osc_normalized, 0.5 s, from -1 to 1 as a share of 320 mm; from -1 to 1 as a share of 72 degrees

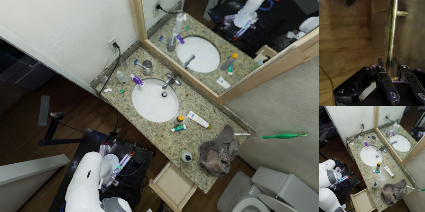R 485 -129 -83, 18 43 -88, 33 82 47, 25. Camera 293 329 1001, -8 22 -97, 94 34 0

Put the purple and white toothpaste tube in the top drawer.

[-0.101, 0.075, 0.308, -0.112, 0.023, 0.084, 0.27]
